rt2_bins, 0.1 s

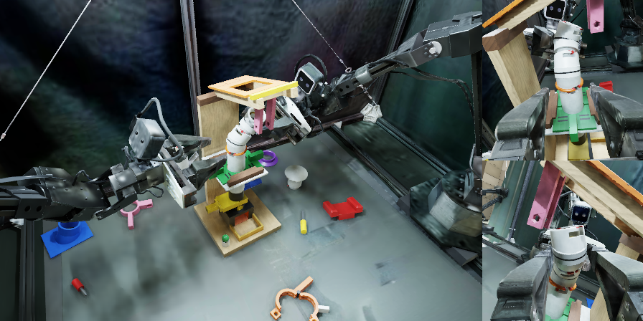R 225 -49 269, -44 83 34, 87 31 38, 36. L 214 36 237, 17 -99 1, -98 -17 -10, 46. Camera -225 189 633, 67 -32 -67, -42 -91 1

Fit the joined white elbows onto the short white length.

0 128 130 127 128 128 133 255 128 128 128 128 128 128 82
